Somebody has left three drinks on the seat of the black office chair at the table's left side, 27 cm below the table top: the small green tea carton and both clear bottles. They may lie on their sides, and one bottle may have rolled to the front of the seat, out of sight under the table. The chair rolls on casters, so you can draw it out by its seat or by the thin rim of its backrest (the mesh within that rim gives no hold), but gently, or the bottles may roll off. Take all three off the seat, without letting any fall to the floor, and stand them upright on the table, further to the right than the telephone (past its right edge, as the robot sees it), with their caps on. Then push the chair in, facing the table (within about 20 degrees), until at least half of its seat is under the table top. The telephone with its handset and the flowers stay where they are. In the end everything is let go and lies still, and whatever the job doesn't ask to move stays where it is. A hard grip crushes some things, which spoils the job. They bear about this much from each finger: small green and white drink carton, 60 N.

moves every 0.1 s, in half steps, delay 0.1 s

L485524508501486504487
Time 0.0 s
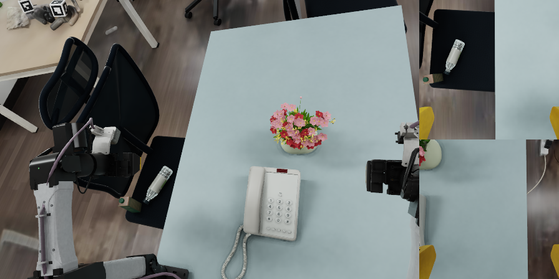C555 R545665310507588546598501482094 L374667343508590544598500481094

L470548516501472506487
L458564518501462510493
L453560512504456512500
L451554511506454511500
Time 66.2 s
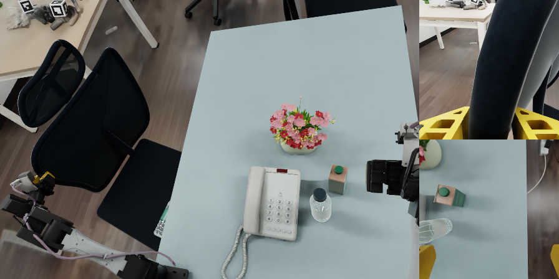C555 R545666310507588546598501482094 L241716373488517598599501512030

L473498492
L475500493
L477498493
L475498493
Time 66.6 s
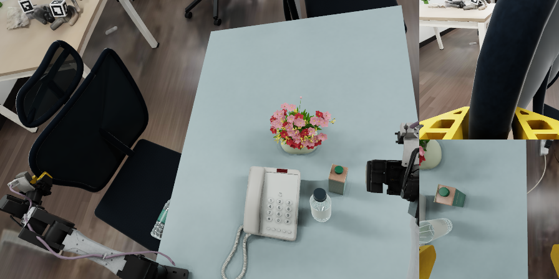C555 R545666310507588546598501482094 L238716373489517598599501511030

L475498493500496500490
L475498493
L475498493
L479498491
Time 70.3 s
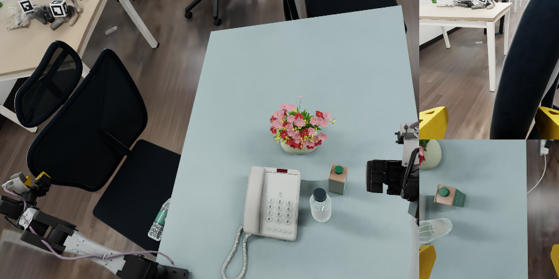C555 R545666310507588546598501482094 L232715372484518597599502516069

L506504497
hold
hold
hold
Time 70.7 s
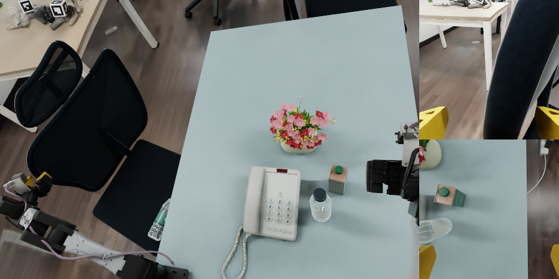C555 R545666310507588546598501482094 L233716372487518597599500514069

hold
hold
hold
hold
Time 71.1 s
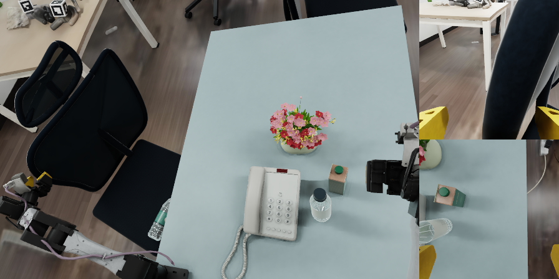C555 R545666310507588546598501482094 L233716372487518598599500513069

hold
L502494469
L506490441
L507476418
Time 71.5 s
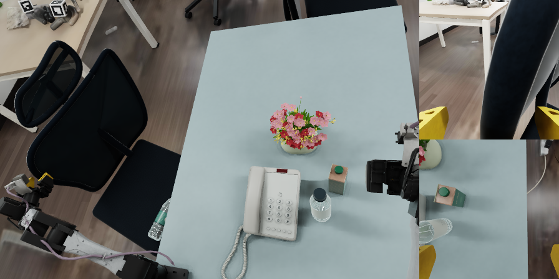C555 R545666310507588546598501482094 L234721370487519597599497514069

L515434415500500512500
L528402424497502523500
L538400438496506529500
L555426458490508528500
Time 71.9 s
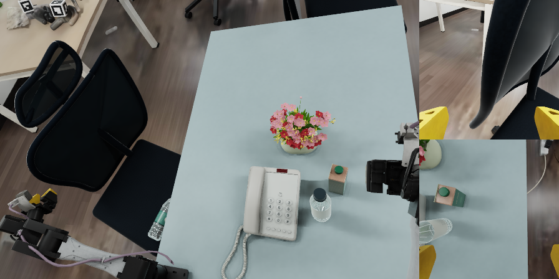C555 R545666310507588546598501482094 L238724354486524596598491517069

L567460471483508526500
L574480478477508525500
L571486485475508527500
L565482491474508532500
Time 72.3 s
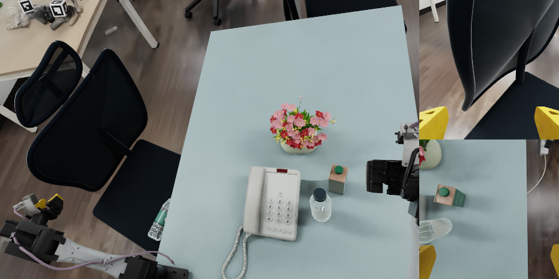C555 R545666310507588546598501482094 L250727348489533594599492514069

L562482494472508532500
L567486501470510530500
L569490505469512528500
L567494505469512526500
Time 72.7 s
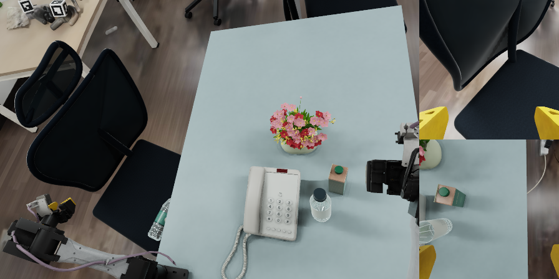C555 R545666310507588546598501482094 L262731345491547588599498511069

L565496504469514526500
L567500503467514525500
L567500503467514525500
L567502501467516523500
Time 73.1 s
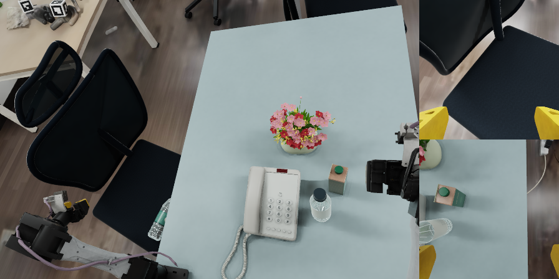C555 R545666310507588546598501482094 L277738345496562578600503503069

L565504502466516521500
L561504500468516520500
L560508498468516520500
L564510498468516518500
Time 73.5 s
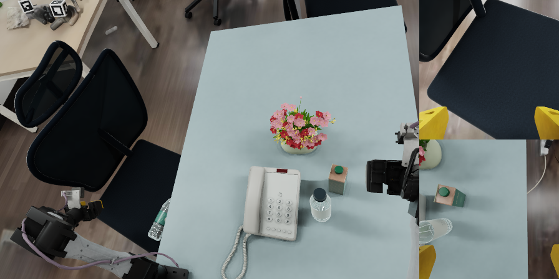C555 R545666310507588546598501482094 L290744344500575566600505494069

L560508498470516516500
L560508498470516516500
L558508496470516516500
L562512496468516516500
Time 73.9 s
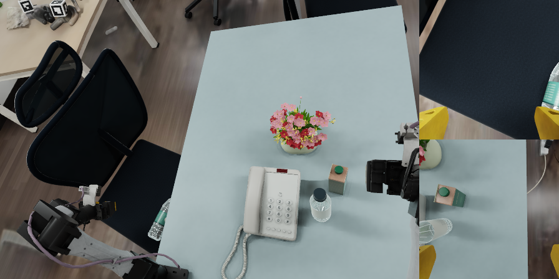C555 R545666310507588546598501482094 L302750343504585552599504485069

L564514496468518516500
L558514494470516514500
L556516495470516514500
L556518495470516514500
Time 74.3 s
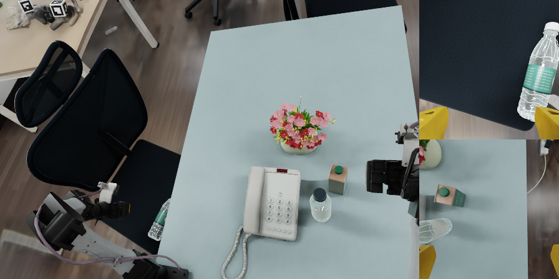C555 R545666310507588546598501482094 L313756342506592538597503476069

L556520493470514514500
L557528490469512512500
L557536488469512510500
L559544486467512508500
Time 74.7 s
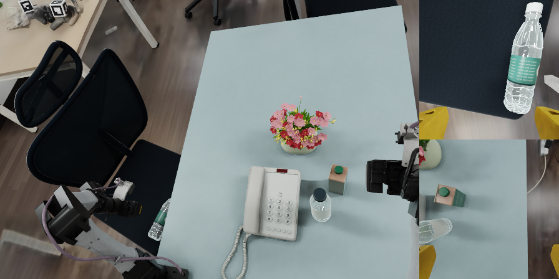C555 R545666310507588546598501482094 L324761342505597524594503466069

L558556482467510508500
L554560481469510508500
L548558482471508510500
L529538490481506511500
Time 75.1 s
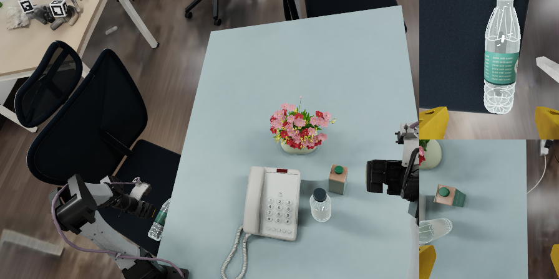C555 R545666310507588546598501482094 L335770339505600507591498459069

L512534496489502510500
L500532500493500509500
L500536498495500507500
L500530502495502505500
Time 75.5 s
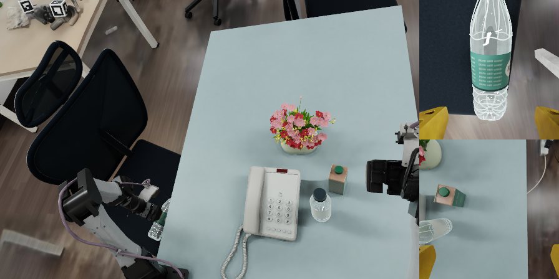C555 R545666310507588546598501482094 L338777338503600501591497458069

L499520506497502504500
L497516508499504506500
L494512517501504506500
L494512515501504506500
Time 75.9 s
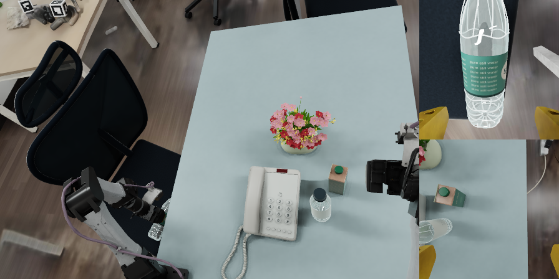C555 R545666310507588546598501482094 L339782336503600499590496458069

L494512515501504506500
L492510519501504506500
L492504519501502506500
L491498521503502508500
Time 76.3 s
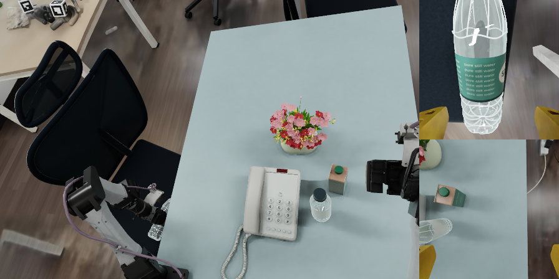C555 R545666310507588546598501482094 L340785335504600497590495457069

L489494524505502507500
L489494524503504508500
L490494519503504506500
L490494519503504506500
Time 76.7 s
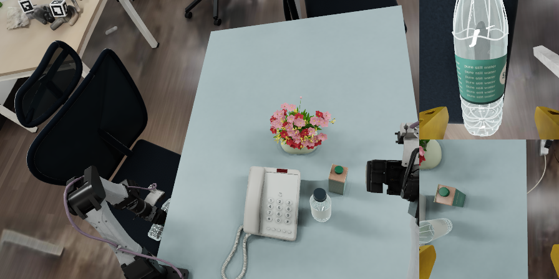C555 R545666310507588546598501482094 L339785336503600498590496457069

L492494517503502506500
L494494513
L495496509
L495496507
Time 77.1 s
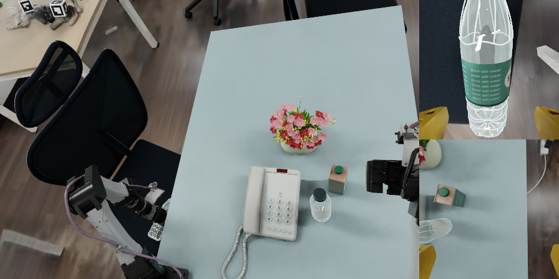C555 R545666310507588546598501482094 L339785337501600498590498456069

L497496504
hold
hold
hold
L501526508500502500524
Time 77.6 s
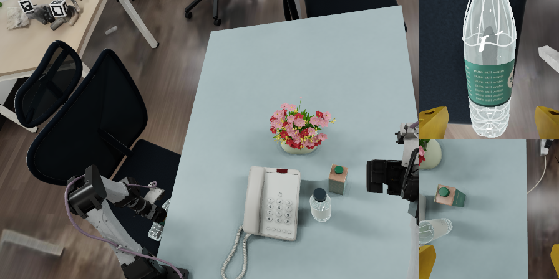C555 R545666310507588546598501482094 L338785338501600499590499456069

L502552514500502500524
L504570514498502498512
L510558497496502497500
L507548493
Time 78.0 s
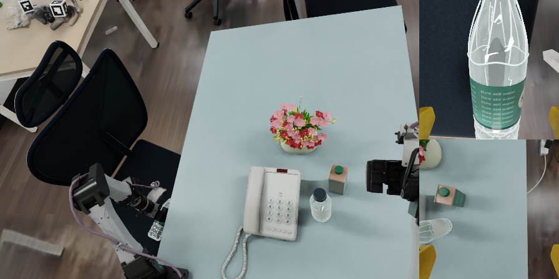C555 R545666310507588546598501482094 L338793340500600499589499455093

L504542497
L505544495
L507540491
L507536489
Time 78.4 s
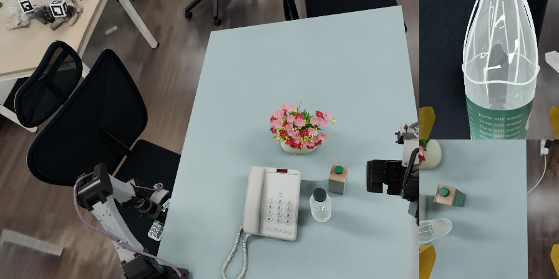C555 R545666310507588546598501482094 L338797341500600500589500455093

L507530493
L507528493
L507528491
L507528491
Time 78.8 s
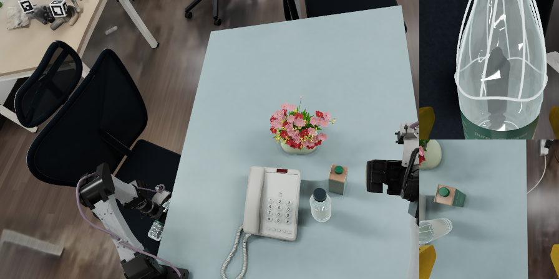C555 R545666310507588546598501482094 L338801341500600500589500455093

L507524491
L507518491
L507514491
L507512491
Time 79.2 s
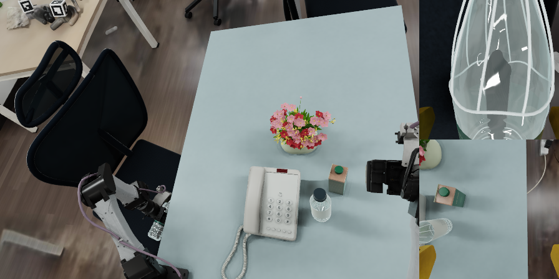C555 R545666310507588546598501482094 L338803341500600500589500455093

L507512491
L507510491
L505506495
hold
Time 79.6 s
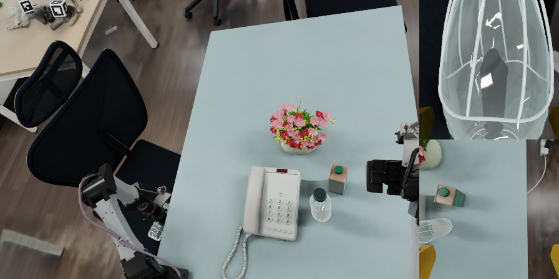C555 R545666310507588546598501482094 L338804340501600499589499455093

hold
L502500500500500500460
L502500500500500500460
L502500500500498500460
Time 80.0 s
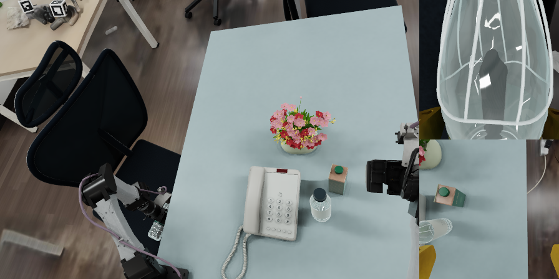C555 R545666310507588546598501482094 L338804340500600499589499455065

L502500498498498498460
L500500498498498498460
L500500498500500500460
L500500500500500500460
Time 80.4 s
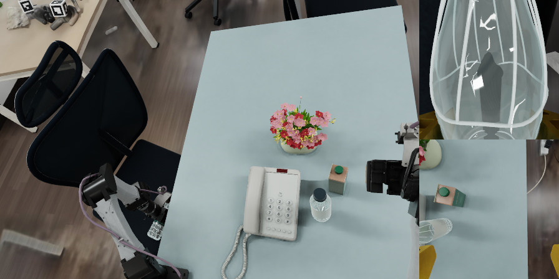C555 R545666310507588546598501482094 L338804340500600499589499455056

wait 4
L500478498
L500456500
L500422500
L498388512506500501490
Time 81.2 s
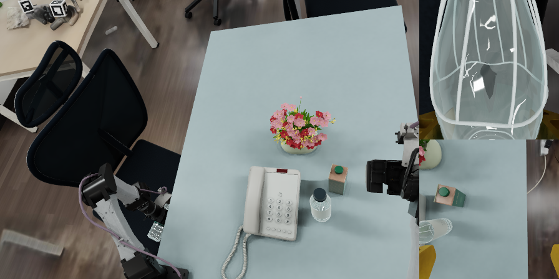C555 R545666310507588546598501482094 L340803338502600495589496455056

L499360526515500504490
L508348527519502504490
L523346519518502502490
L530350516520502499490
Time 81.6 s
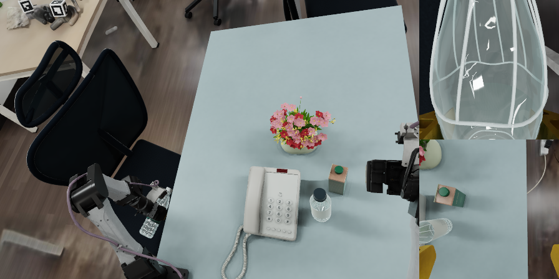C555 R545666310507588546598501482094 L341779339501600499589498455056

L538354513522502499490
L542358511524502497490
L551360507526504497490
L557362505526504497490
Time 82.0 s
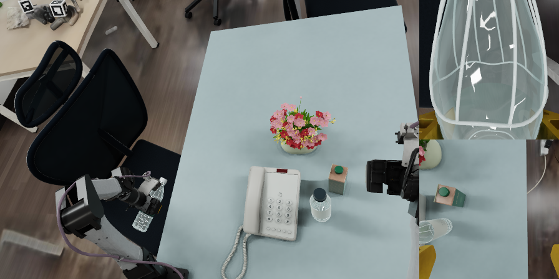C555 R545666310507588546598501482094 L346759341502600507588501453056

L568368499528504496490
L574376496527504494490
L587388488527504492490
L597396485527504490490
